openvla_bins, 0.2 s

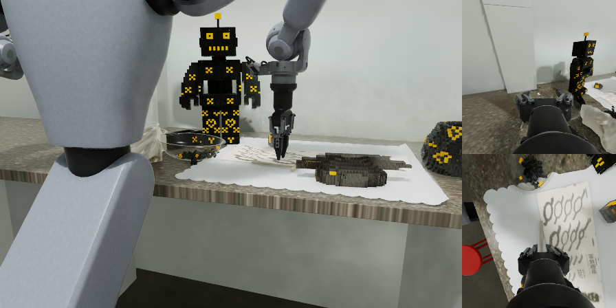R 134 2 964, 0 97 23, 51 -20 84, 29. L -464 -239 1176, 50 8 86, 85 14 -51, 90. Camera 270, 0 -97 -24

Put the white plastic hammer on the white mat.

128 128 128 128 128 128 80 128 128 128 128 128 128 255
